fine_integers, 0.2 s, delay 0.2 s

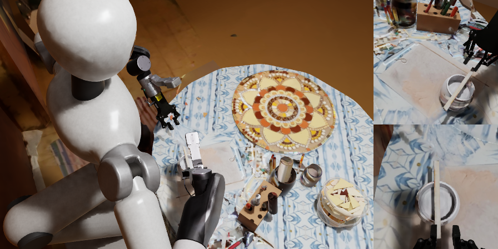R 230 -144 101, 21 54 -82, 93 -36 0, 21. L 258 48 126, 13 -73 -67, -92 -34 18, 27. Camera -46 -569 1208, 27 46 -85, 86 -51 0
23010,-14447,10074,-22300,-15358,-7122,2052,25845,4755,12563,20485,-13136,7314,2699

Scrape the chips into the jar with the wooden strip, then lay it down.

22562,-14284,9984,-22111,-15670,-6918,2072,22517,2893,11866,19528,-14116,6500,2638
